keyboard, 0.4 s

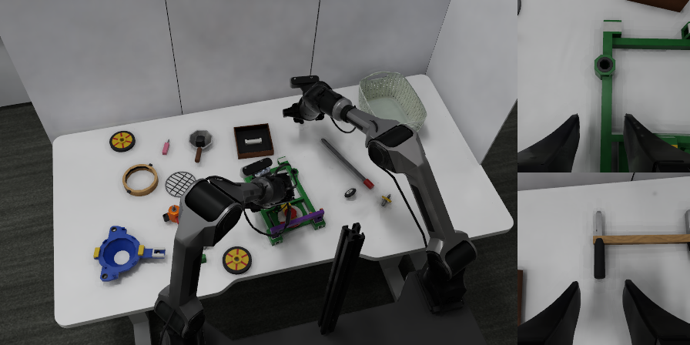R 135 1160 1036, -7 87 49, 99 0 14, 36. L 4 1166 752, -20 87 44, 92 1 40, 37. Camera 1231, 0 81 58, 100 0 0

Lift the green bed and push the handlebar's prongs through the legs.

R> f1 s1 L> d1 f4
